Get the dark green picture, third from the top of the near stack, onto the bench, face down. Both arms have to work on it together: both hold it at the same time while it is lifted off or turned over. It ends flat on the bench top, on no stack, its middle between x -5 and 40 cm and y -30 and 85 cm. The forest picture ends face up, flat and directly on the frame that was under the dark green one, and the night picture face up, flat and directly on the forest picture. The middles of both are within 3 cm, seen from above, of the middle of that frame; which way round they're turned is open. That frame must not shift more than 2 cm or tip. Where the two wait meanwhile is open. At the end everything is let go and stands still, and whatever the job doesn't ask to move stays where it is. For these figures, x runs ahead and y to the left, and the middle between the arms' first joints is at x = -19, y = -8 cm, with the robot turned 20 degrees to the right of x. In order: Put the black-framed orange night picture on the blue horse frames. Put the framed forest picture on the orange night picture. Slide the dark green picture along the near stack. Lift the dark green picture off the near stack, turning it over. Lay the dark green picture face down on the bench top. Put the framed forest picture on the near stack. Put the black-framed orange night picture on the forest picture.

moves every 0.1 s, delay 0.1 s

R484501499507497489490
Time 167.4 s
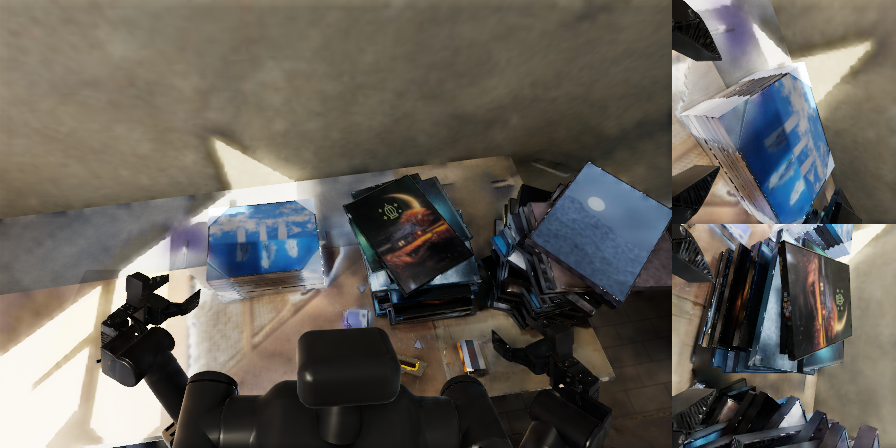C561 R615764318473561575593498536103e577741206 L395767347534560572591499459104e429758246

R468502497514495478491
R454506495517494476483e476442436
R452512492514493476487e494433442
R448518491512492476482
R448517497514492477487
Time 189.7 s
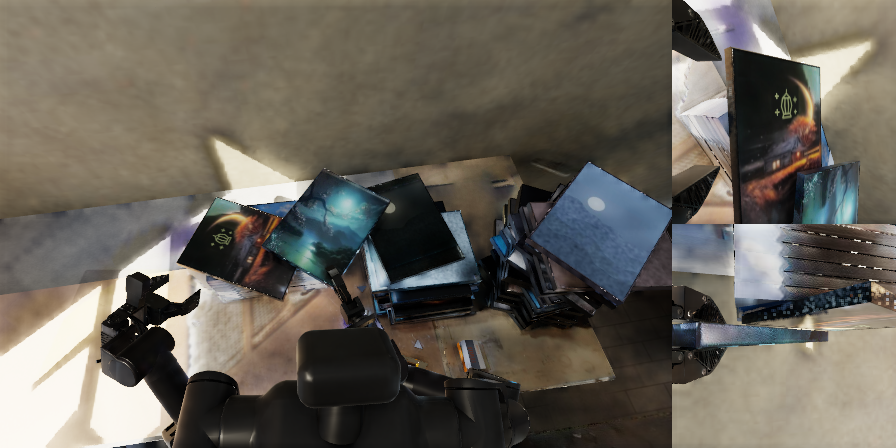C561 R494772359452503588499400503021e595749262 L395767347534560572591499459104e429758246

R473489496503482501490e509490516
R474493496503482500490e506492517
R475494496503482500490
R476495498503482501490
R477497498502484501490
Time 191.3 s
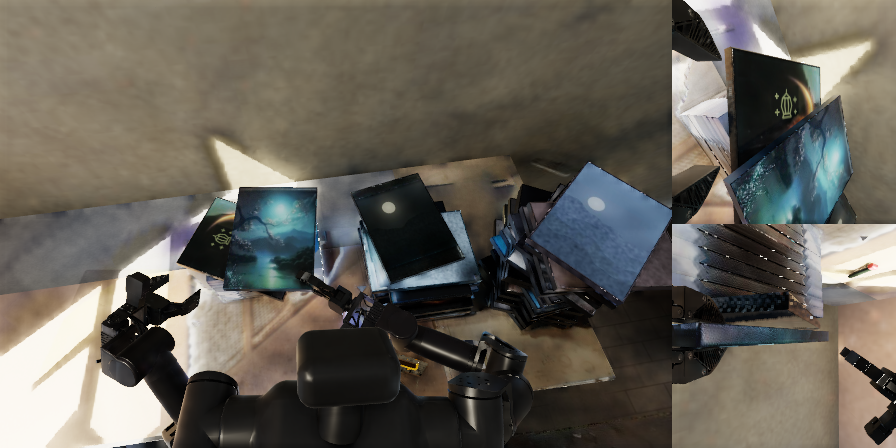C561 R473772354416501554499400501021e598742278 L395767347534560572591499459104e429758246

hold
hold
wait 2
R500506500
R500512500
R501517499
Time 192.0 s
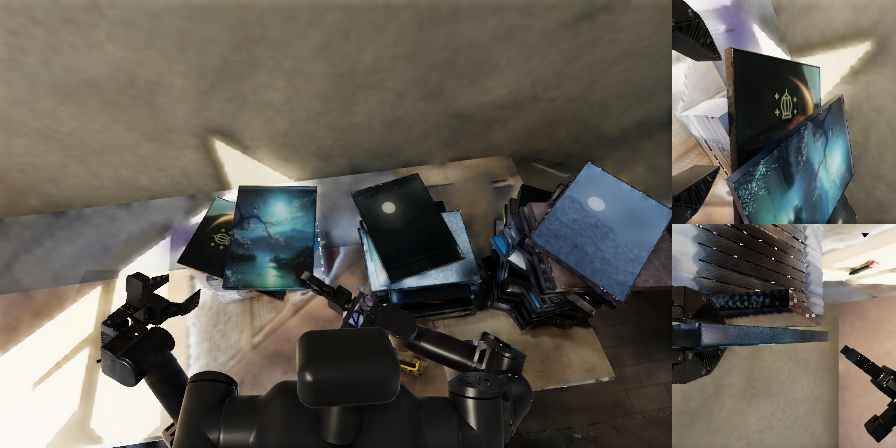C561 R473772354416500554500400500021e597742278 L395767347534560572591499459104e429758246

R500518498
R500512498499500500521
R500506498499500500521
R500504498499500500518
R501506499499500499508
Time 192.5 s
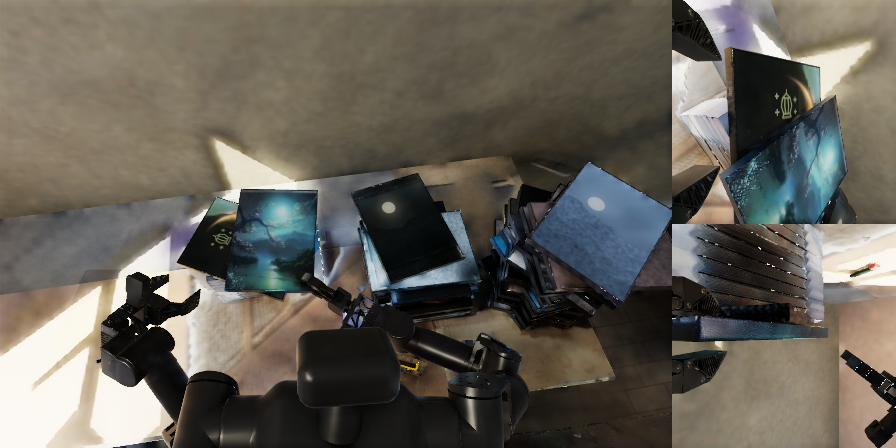C561 R473776354416499554501400499036e595743278 L395767347534560572591499459104e429758246

R501507498
R501508498
R501507499
R501505499
R514503486
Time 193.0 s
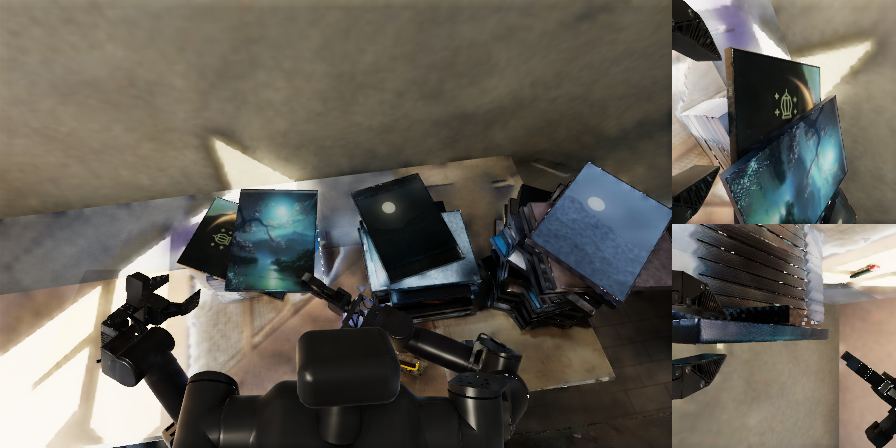C561 R473776354416500554500400500040e596743277 L395767347534560572591499459104e429758246

R528502472
R536502473
R536501479
R536500496
R536500509499501499500
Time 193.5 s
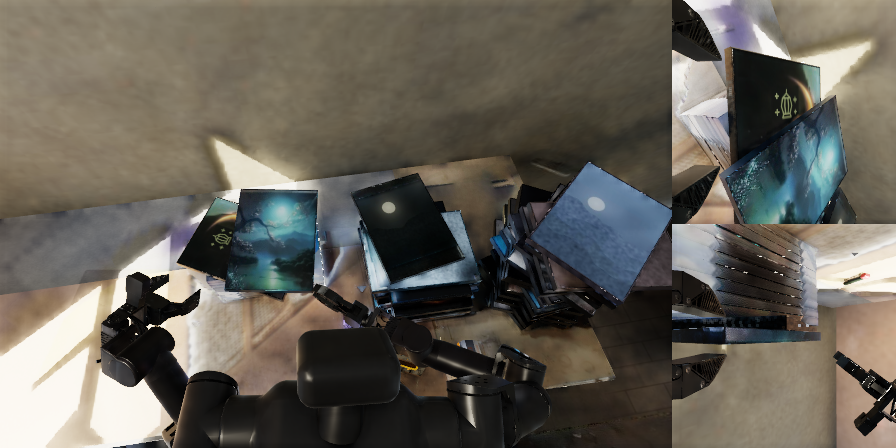C561 R486777344416500554500400500040e607738270 L395767347534560572591499459104e429758246

R540498522497505497491e518485492
R545498527496507495491e519483490
R548498529495509494488
R550499531494511494492
R550497532493511494491
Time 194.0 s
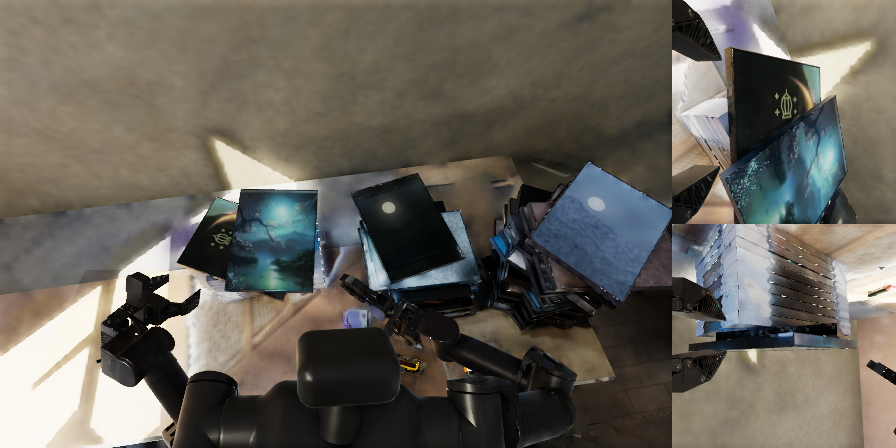C561 R508778354422511562493401509030e616729267 L395767347534560572591499459104e429758246

R550497532493511493494
R551496533494510493491
R550496533494510493493
R551496533494509493491e510484497
R551495533495509494494e508487497
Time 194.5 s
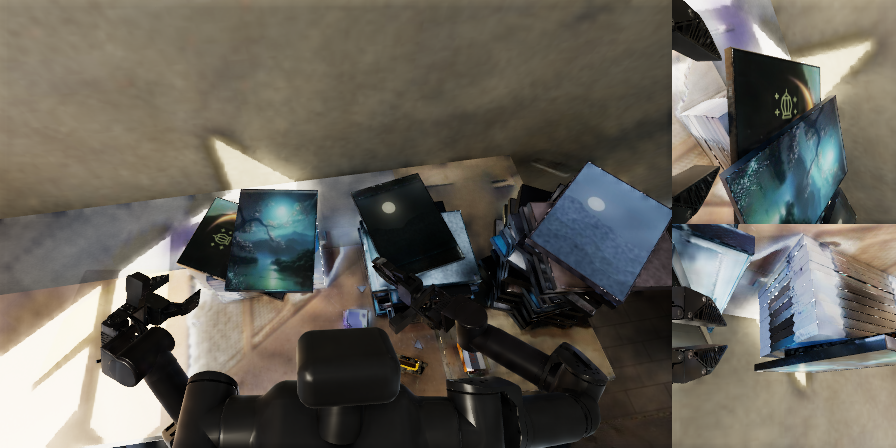C561 R534778369437528572485404525019e624718265 L395767347534560572591499459104e429758246

R553496533495509495493
R553497531495509494495
R554494533495509494495
R553493533495509494500
R553493533495509494500
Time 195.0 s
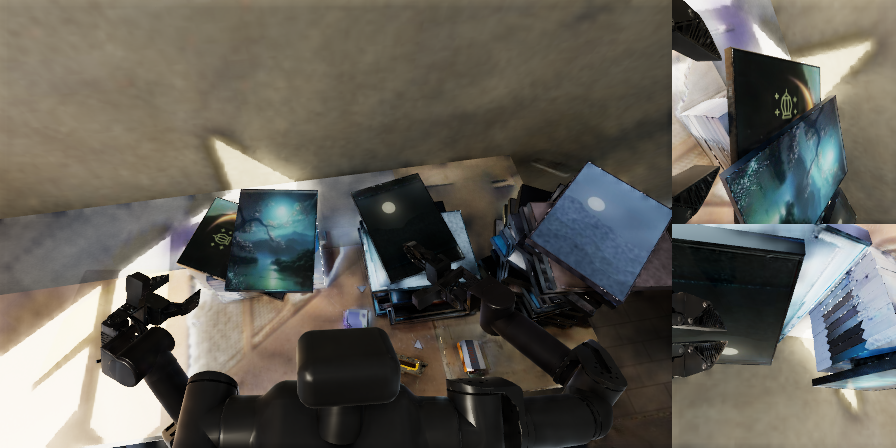C561 R560778383452542577481410538011e627712265 L395767347534560572591499459104e429758246

R553492533496509494500
R551492533497508495500e497503506
R549492532497507496500e495507508
R545495530498505498490
R542496529499503499490
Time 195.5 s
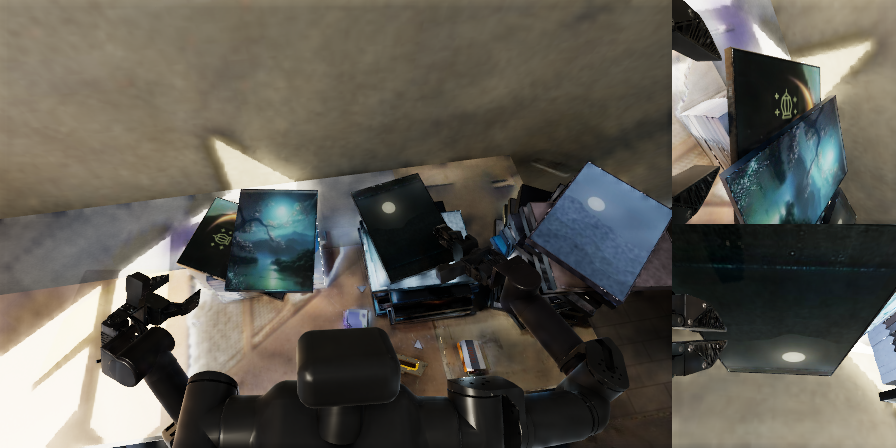C561 R585776396466553578479415548007e626712269 L395767347534560572591499459104e429758246

R540504531501502500495
R539512533
R529521525
R520521520
R511522511
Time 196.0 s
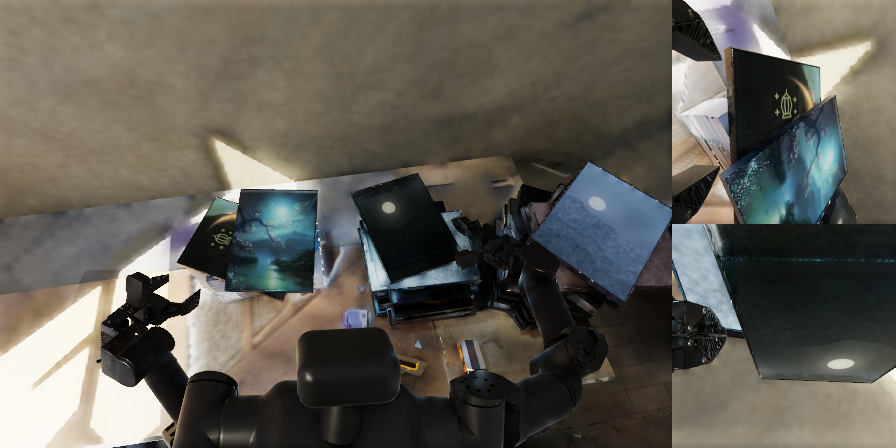C561 R601783408466553578479415548000e619717281 L395767347534560572591499459104e429758246

R507521505
R502511501
R503507499
R500500500500500500500
R500500500
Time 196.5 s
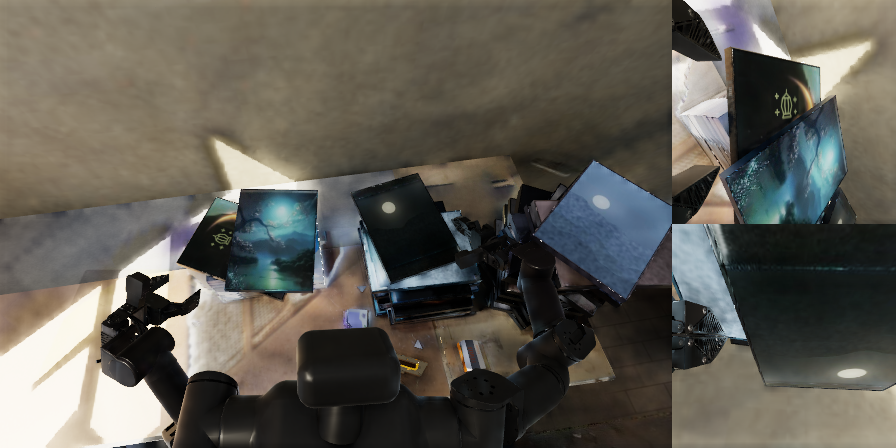C561 R603787411467552579480414548000e614719286 L395767347534560572591499459104e429758246

R501496500
R501496500
R501497500
hold
hold
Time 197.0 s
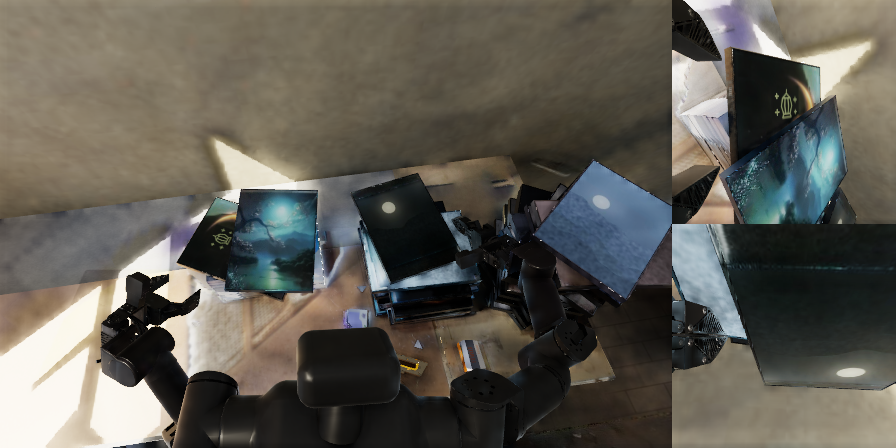C561 R603786410467552579479414548000e615719286 L395767347534560572591499459104e429758246

hold
R499499500500501500500
R498500499499502500500
R496501497499502500500
R496501497
R496501497499502500500
R497501497
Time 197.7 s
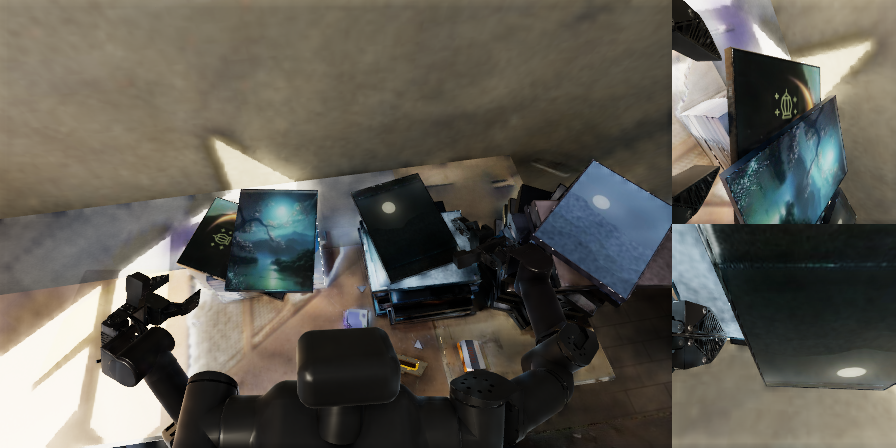C561 R602786410469553579481415549000e616719283 L395767347534560572591499459104e429758246

R496502497
R498504498500501500500
R498503499
R497503499
R499503500
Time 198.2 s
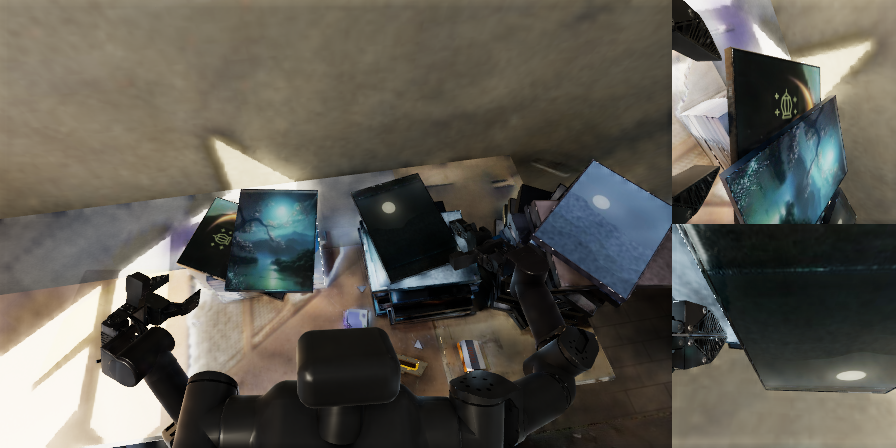C561 R601788409471553579482415550000e617720281 L395767347534560572591499459104e429758246

R500503501
R499504501
R499502500
R499502499
R499502499
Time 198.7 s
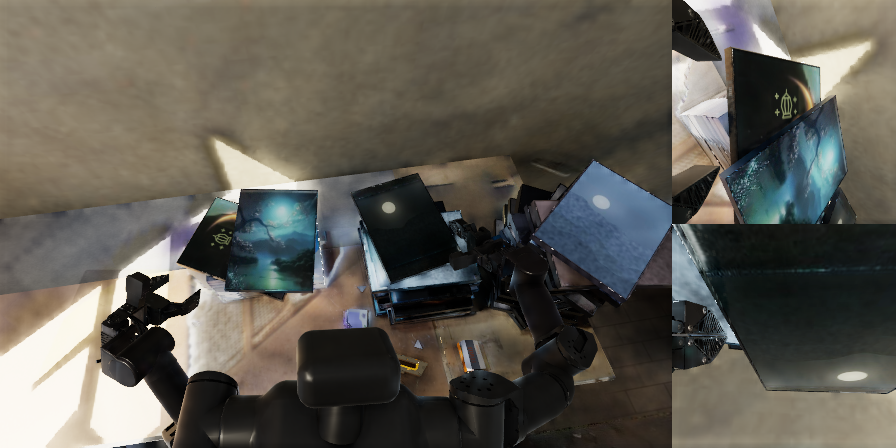C561 R601789409471553580482415550000e617720281 L395767347534560572591499459104e429758246

R499502499
R499502499
R499502499
R500500500
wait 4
R500501500497503499500
R499502500494506497500
R491499496496503499500
R487497493
R491499493
R490499492
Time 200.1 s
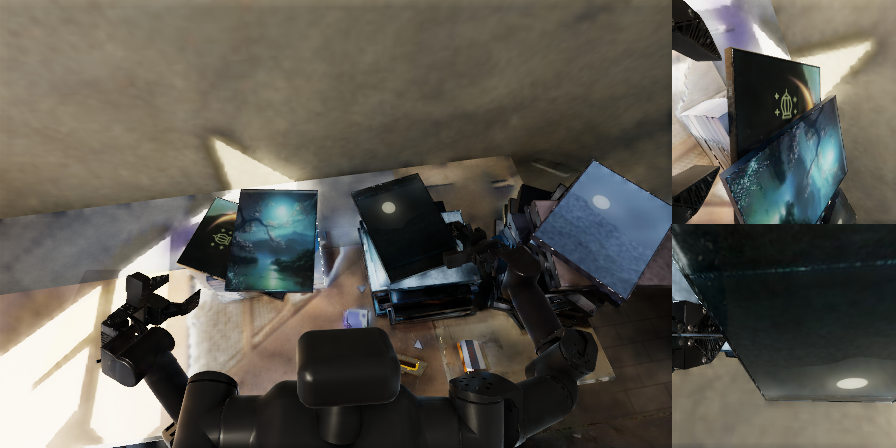C561 R599790407476558578483419556000e618720279 L395767347534560572591499459104e429758246

R487498491501501500500
R485499490
R485499491
R486499492500500501500
R486498492500502501500
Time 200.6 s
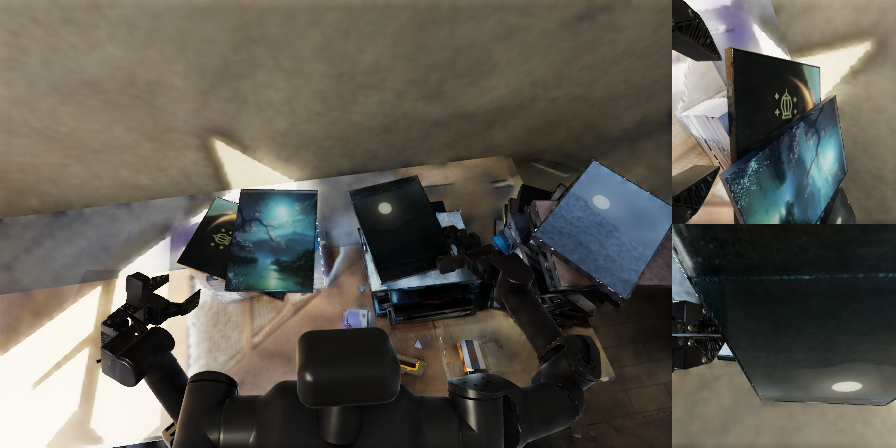C561 R594790403478558578483419556000e620720274 L395767347534560572591499459104e429758246

R484498490
R483498489501501501500
R487498491
R486499491501502501500
R486498491
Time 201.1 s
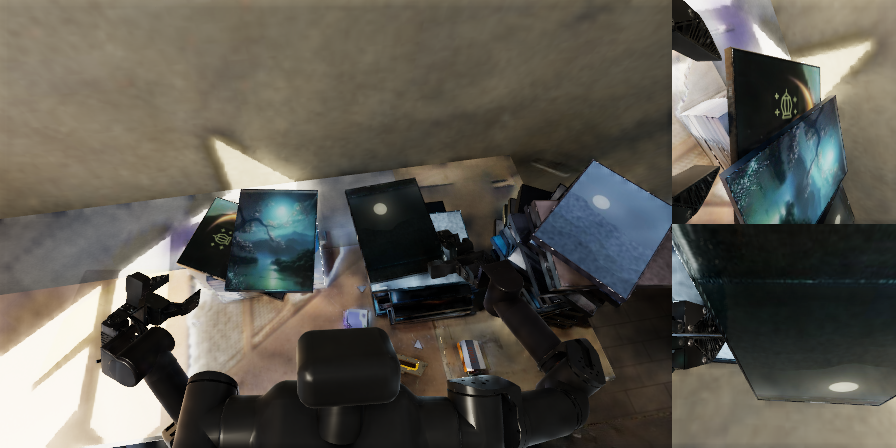C561 R589790399481558579485418556000e621720270 L395767347534560572591499459104e429758246

R484498491501502501500
R486498492e499506492
R487498493501501501500
R489498494
R490498494500501501500
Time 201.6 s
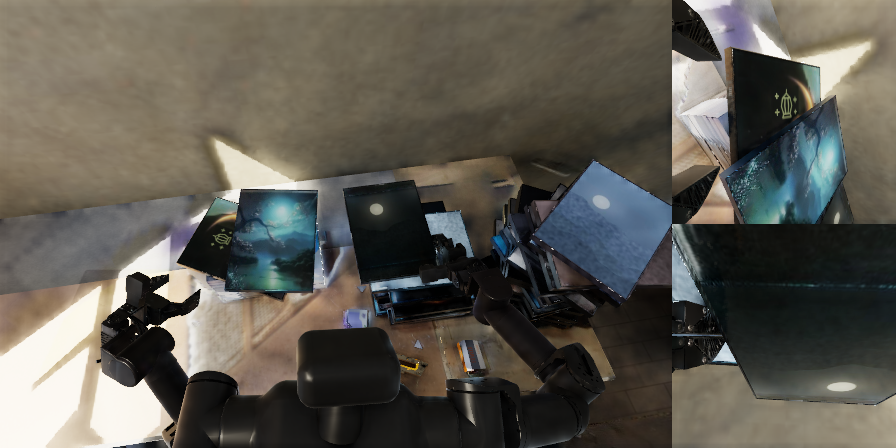C561 R584790396484557581488418555000e621722267 L395767347534560572591499459104e429758246

R490498495
R490498495501501501500
R490498496
R490498496
R491498496
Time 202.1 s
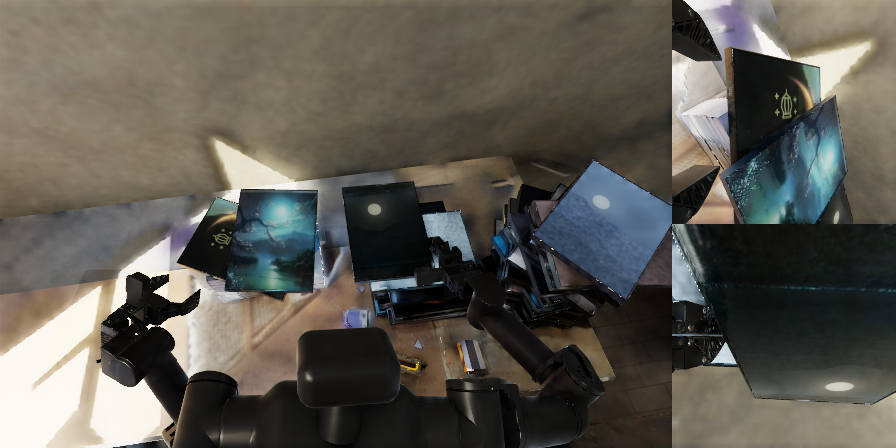C561 R581790393485556581489417555000e621723266 L395767347534560572591499459104e429758246

R492498497500501500500
R493498497
R492498497
R493499497
R493499497
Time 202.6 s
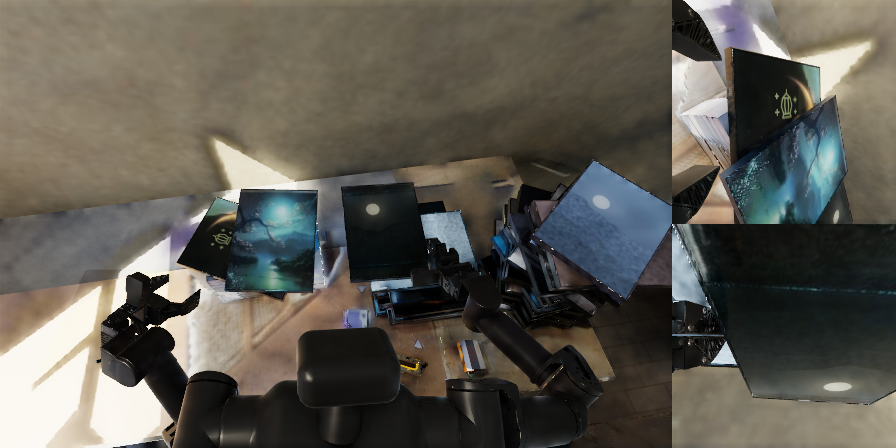C561 R579790392487557581490418556000e621724265 L395767347534560572591499459104e429758246

R493499497
R492499497
R493499497501500501500
R493499496
R492499496
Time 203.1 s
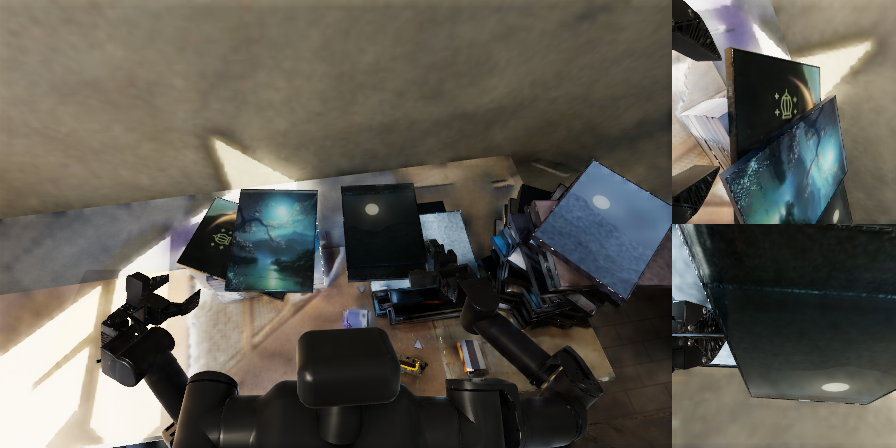C561 R578790391487556582490417555000e620724265 L395767347534560572591499459104e429758246

R492498497
R494498498
R495499499
R497499500
R497499500
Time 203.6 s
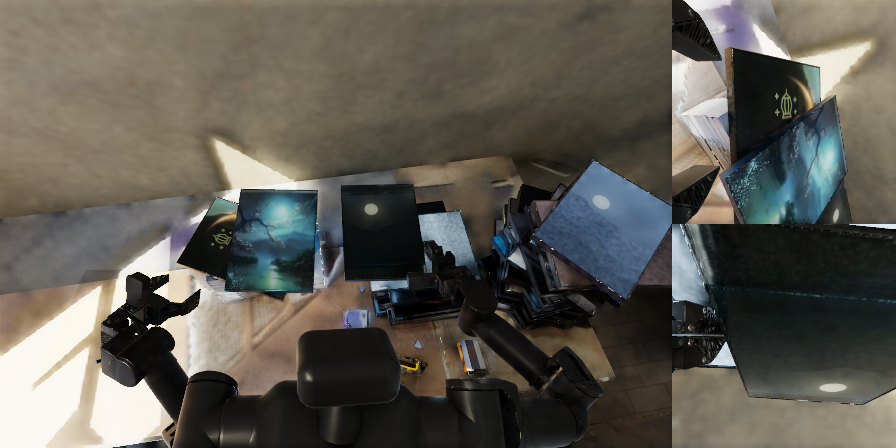C561 R576790390487556582490417555000e620724264 L395767347534560572591499459104e429758246

R497498500
R497498500
R497499500
R498499500
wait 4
R503488491
R507476482
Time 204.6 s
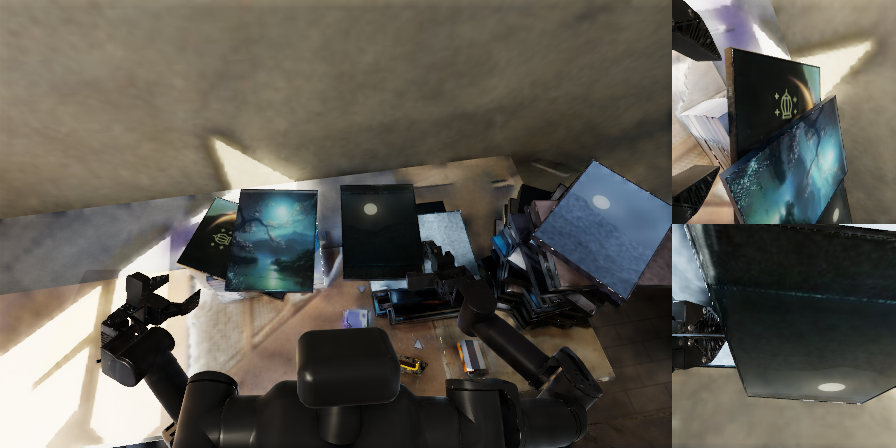C561 R575789389486556582491417555000e621724264 L395767347534560572591499459104e429758246

R504475479501501500514
R498482479502501499508
R475489474504500501510
R461491472507499501505
R449497468507499502510
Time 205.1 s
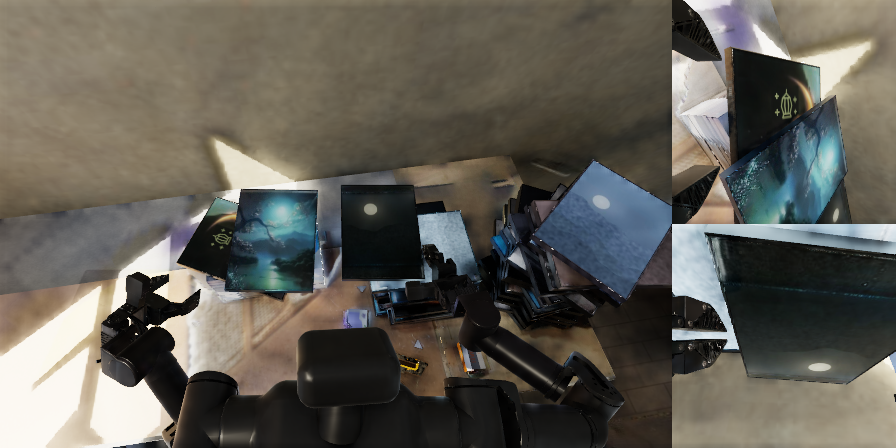C561 R570778379486550585491414550008e624719258 L395767347534560572591499459104e429758246

R448500468507500503508e478537485
R446503467509502503513e470544482
R449507466509504503509
R447512464510505503512
R450514465512508503509
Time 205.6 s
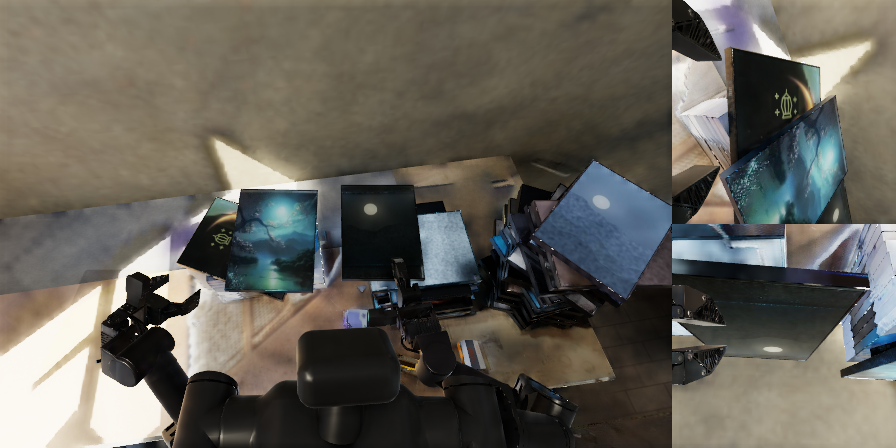C561 R543775365490529595495404529024e607739250 L395767347534560572591499459104e429758246

R452521465512509503513e433545470
R455522468513509502510e429536468
R469525478511508501509
R478526487508506500505
R489527497507504499500
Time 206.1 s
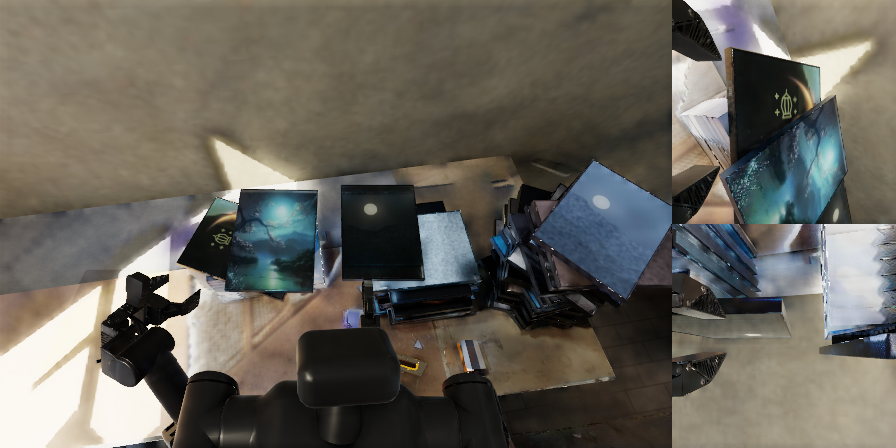C561 R524782353501507600501400507038e581755240 L395767347534560572591499459104e429758246

R492529501507503499500
R498520502504502499500
R501509501
R503502501
R502502500
